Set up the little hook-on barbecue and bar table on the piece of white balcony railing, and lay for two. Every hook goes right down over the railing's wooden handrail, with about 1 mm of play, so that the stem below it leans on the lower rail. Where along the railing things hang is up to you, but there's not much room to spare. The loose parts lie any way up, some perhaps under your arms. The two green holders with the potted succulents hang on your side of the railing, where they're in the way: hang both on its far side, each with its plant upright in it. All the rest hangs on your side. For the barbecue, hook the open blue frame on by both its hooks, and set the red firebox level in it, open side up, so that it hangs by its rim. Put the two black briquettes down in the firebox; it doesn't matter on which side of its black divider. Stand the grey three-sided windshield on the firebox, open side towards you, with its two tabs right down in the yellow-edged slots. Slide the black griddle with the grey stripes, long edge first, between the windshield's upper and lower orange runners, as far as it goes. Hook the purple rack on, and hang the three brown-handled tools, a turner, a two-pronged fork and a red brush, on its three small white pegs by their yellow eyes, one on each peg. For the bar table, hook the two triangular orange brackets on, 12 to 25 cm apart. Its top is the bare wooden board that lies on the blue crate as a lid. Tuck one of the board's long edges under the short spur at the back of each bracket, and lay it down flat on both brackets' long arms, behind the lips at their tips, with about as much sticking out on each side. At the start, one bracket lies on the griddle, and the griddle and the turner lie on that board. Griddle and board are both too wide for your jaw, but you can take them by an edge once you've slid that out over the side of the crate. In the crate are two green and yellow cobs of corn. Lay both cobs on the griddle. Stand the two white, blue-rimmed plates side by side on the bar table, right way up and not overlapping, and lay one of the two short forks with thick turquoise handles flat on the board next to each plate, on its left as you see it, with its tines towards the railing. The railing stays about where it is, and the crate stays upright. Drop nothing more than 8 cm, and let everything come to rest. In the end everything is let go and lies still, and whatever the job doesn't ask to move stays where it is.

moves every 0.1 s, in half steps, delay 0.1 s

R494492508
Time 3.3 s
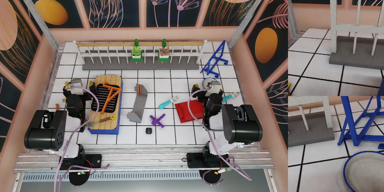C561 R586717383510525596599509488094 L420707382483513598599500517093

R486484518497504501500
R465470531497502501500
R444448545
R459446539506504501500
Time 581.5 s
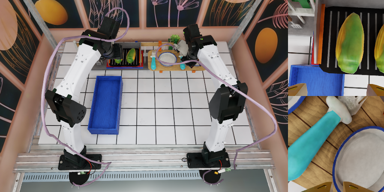C561 R563690403513589543567460563010 L465672399499584554600498505048

R476420464517508523500
R476428464522512530540
R473438465524516536540
R474444463527518542540
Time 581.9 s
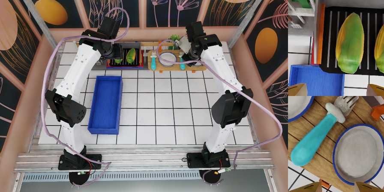C561 R561682400507587548572462558039 L465672399499584554600498505048

R473442470530520546522
R473438470534520547512
R472432471535522548500
R472432471537522549500
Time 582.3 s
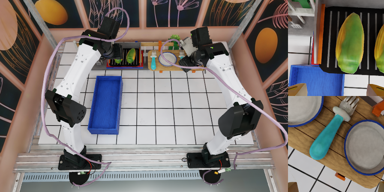C561 R559679394498583555581469549070 L465672399499584554600498505048

R472432471537520549500
R470432471536520551500
R470432471536518551500
R475436475533516545500
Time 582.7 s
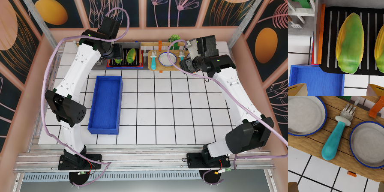C561 R557674388489573568592482535070 L465672399499584554600498505048

R479444480529514538500
R482450486525512534500
R483458489520510527500
R488466489515508522500
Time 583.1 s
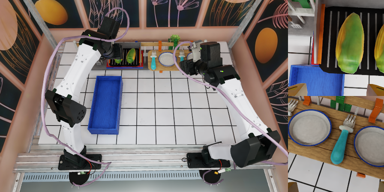C561 R556670385484564575596492527070 L465672399499584554600498505048

R490474490513506518500
R493482487512506516500
R494480490511506513500
R493474492512504511500
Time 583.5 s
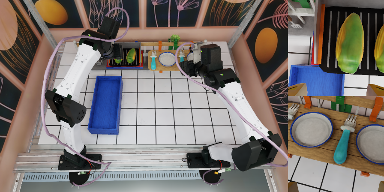C561 R556670384483562576597496525070 L465672399499584554600498505048

R491468495513502509500
R491470495511502508500
R491470495511502508500
R492472494511502508500
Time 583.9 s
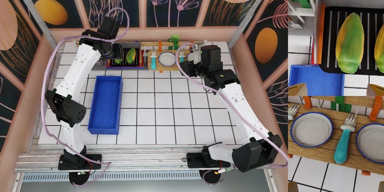C561 R556671383483562577597498524070 L465672399499584554600498505048

R494474494510500507500
R496484498507500504500
R499494502
hold
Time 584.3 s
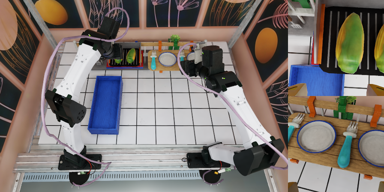C561 R555667383481557580597500523070 L465672399499584554600498505048

R499504502
R500504500
hold
hold
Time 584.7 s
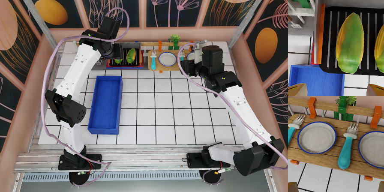C561 R555667383481557580597500523070 L465672399499584554600498505048

hold
hold
hold
hold
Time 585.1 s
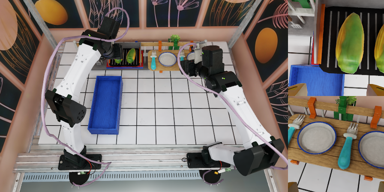C561 R555667383481557580597500523070 L465672399499584554600498505048

hold
hold
hold
hold
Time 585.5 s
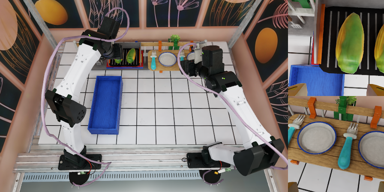C561 R555667383481557580597500523070 L465672399499584554600498505048

hold
hold
hold
hold
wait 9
done
